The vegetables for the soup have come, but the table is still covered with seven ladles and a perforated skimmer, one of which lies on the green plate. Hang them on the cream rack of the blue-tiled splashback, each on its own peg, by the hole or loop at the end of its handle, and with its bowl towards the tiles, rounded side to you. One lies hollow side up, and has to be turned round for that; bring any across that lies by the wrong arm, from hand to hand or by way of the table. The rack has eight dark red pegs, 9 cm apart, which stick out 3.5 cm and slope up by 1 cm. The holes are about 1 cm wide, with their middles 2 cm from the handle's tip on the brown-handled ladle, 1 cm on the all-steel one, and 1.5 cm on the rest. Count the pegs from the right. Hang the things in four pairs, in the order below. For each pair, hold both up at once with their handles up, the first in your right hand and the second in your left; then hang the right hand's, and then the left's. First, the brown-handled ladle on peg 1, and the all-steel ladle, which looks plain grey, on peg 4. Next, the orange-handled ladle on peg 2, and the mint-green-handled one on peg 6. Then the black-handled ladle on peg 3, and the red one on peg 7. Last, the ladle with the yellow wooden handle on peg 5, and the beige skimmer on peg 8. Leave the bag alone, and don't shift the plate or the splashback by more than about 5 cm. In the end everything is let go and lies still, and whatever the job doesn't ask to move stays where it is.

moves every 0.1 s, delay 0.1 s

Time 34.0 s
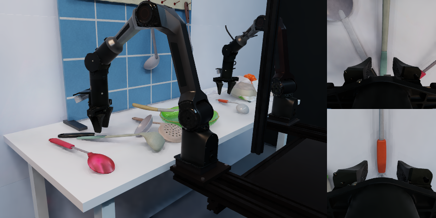C516 R581578600497599510405500469051 L448580464500600502477502403046

L485488500499502506500
L485488500500502506500
L485488500500502506500
L488489500500502505500
L492491500500501503500
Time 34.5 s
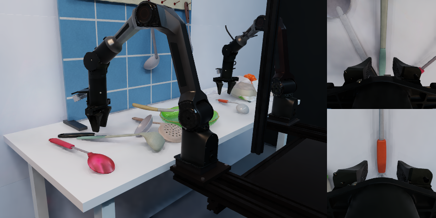C516 R581578600497599510405500469051 L446579464498600502476501403046

L496494501
L499496501
L500497500
hold
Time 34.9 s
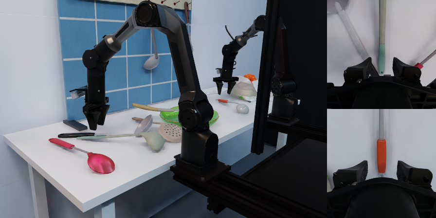C516 R581578600497599510405500469051 L444578464496600502476501403046

hold
hold
hold
R500505500 L500506500
R500510500 L500510501
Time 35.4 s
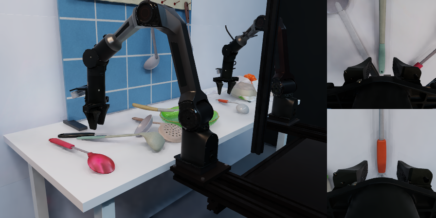C516 R581578600497600510405501469051 L444577464496600502476501403046

R500520500 L501521501
R499527502 L502532501500501500500
R498528503 L503537501
R498525504 L503535501
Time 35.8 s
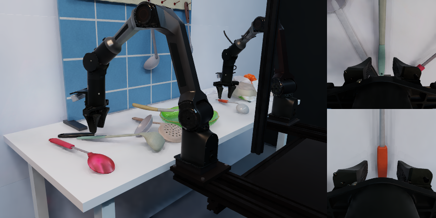C516 R582585599498600508405501469051 L444581464495600502476501403046

R498516504 L502526501
R497510504 L502520501
R498504504 L503514501
R498501503 L504511501
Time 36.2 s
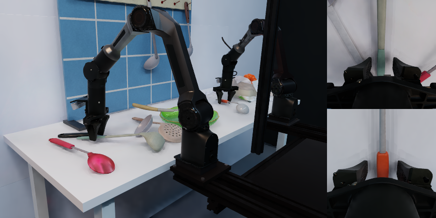C516 R582590599498600508405501469051 L444587464495600502476501403046

R498500503502500501460 L504510500499501499460
R498500502502500501460 L504510500499501499460
R498499503502500501463 L504510500499501498468
R498499503501500501483 L505509500499500498482
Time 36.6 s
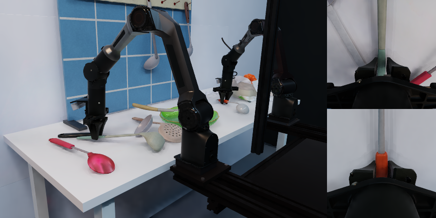C516 R582591599498600508405501469018 L444587464495600502476501403019

R498499502501500501483 L504508500499500499482
R498499502501500501483 L504508500499501499482
R498493503 L503502500
R498487502 L503495500
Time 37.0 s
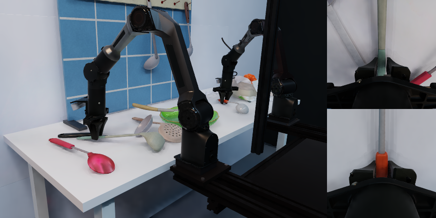C516 R582591600498600509405501469018 L444588464495600502476501403019

R499471502 L503479499
R499456502 L503464499500500499490
R496445500503499501490 L503449504500502502490
R494441498506498502490 L501438509500503506490
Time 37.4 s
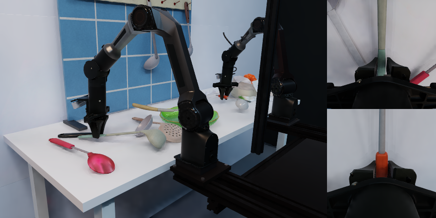C516 R581583601497599510405500469018 L445584464496600501475500403019

R490441495510495504490 L503437516500506512490
R486443495514493505490 L505440519500507516490
R483444495518492507490 L506443524501508520490
R482446495520492508490 L506444527502509522490
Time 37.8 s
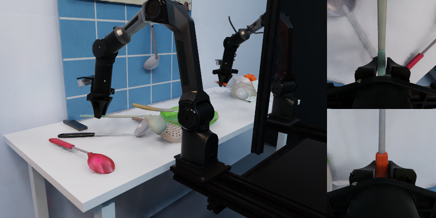C516 R578565600491597522407500463018 L446568469485599501467496406019

R481447495521492509490 L507445528503509523490
R480447496521492510490 L507445528505509523490
R480446496521491511490 L507444529508509523490
R479444495521491512490 L507443530510508523490
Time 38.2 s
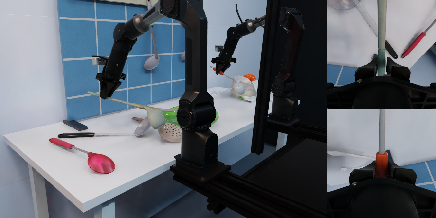C516 R571549598479588541411500455018 L450554479463593506457489410019

R479442495521492513490 L507441531511508523490
R478441495521492513490 L507440532513508523490
R478439495521492514490 L507437533514508522490
R477438494521492514490 L508434534516508522490
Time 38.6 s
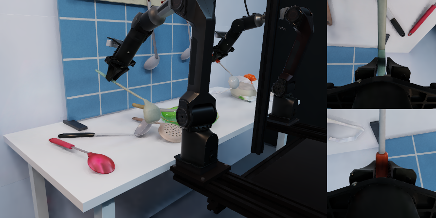C516 R564531596463573557416499446018 L453539490444581519450485415019

R477434494521492515490 L509431535518508521490
R476431494521492515490 L509427536520508521490
R475426494521491516490 L509425536521507520490
R475424493521491517490 L510424536522507519490
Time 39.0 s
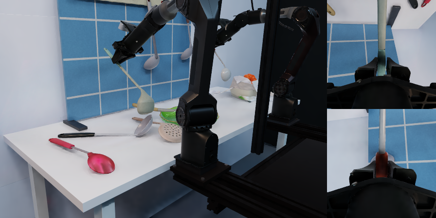C516 R556514595448554566421499438018 L456524502432564536444486419019

R477428492520492516490 L511422536523507518490
R479432492518492515490 L512421536523508518490
R486449494513495511490 L511427531521507515490
R492462495509496508490 L509435527519506513490
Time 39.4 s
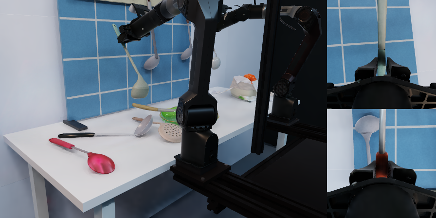C516 R548495593435532569427499431018 L460505515427542554438491422019

R495473496506498505490 L508443524517505511490
R498480498505499504490 L505457516513503508490
R499484498503499503490 L505457515513503508490
R500487499503499503490 L505455516513503508490
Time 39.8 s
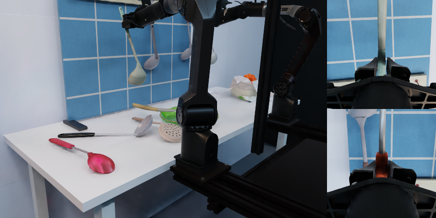C516 R546489592432526569429500430018 L463493524427526563434495425019

R500488499502500502490 L506452518514503508490
R500488499 L505458513512503506490
R501489500 L501463511511502505490
R501492500 L497467509510501505490
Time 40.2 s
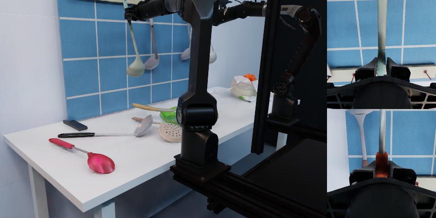C516 R545488592431524569429500429018 L465484531428515568431497428019

R501496500 L496469509509501505490
R501498500 L496472505508500504490
L494477503507500503490
L493480501506499502490
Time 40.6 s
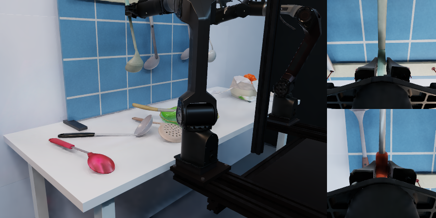C516 R545487592431523569429499429018 L465481536430509571429498430019

L491482500505499501490
L490482499505498501490
L491482497505498501490
L492483497505498501490
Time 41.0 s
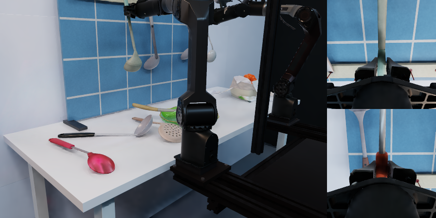C516 R546487592431523569429499430018 L463481538430508571428498430019

L492483497505499501490
L493482496505499501490
L494481494505498501490
L496480493505498501490
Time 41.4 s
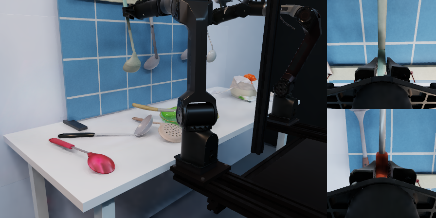C516 R546487592431523569429500430018 L462481540431508571428498430019

L496480492505498501490
L496481492504498501490
L496481492504498501490
L496484492504498501490
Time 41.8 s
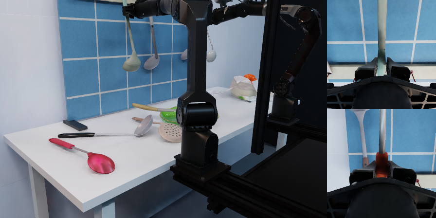C516 R546486592431523569429500430018 L462480540430507572428499430019

L497489493503498501490
L498493494
L499494495
L500495497
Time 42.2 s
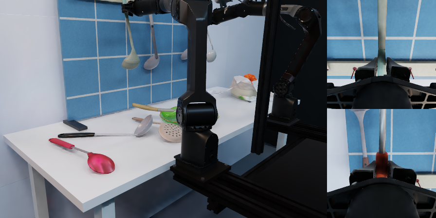C516 R546486592431523569429500430018 L461478539430505571429500430019

L500498498
hold
hold
hold
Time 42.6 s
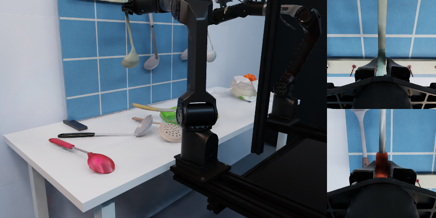C516 R546486592431523569429500430018 L461476538430504571429500430019

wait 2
R496497500501500501490
R492495501
R482489504503500503490
R472486507504500504490
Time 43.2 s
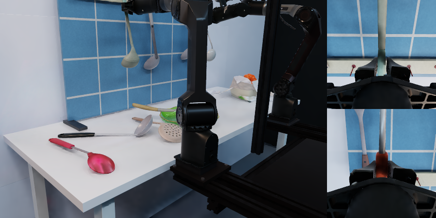C516 R545484592431521570429500430018 L461476538430504571429500430019

R465485508505500505490
R464484508506499506490
R471488506505499505490
R474492507503499504490
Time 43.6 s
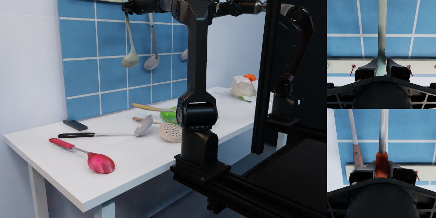C516 R535478594431512571428500430018 L461476538430504571429500430019

R477496507502499502490
R478499507502499502490
R483501505
R487504506
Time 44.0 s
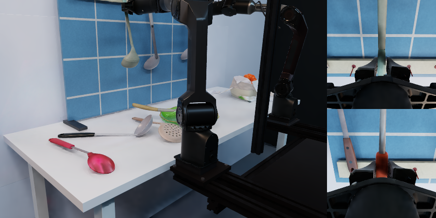C516 R529476597430508571428500430018 L461476538430504571429500430019

R489505507
R490506507
R490506508
R493506507
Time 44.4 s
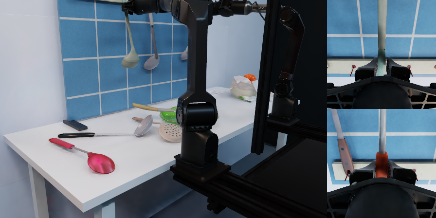C516 R526476598430507571429500430018 L461477538430504571429500430019

R494506508
R494507508
R494506506
R496506505
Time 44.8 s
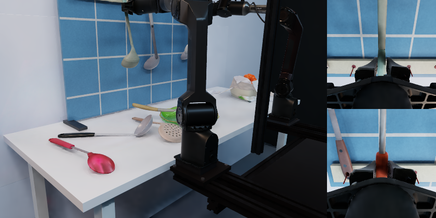C516 R524476599430507571429500429018 L461477538430504571429500430019

R497505503
R498504503
R498504503
R498504503
R498504502
R499502502
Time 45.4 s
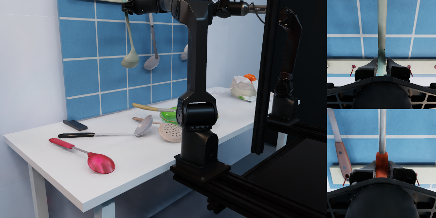C516 R524477600430507571429500429018 L461477538430504571429500430019

hold
hold
hold
hold
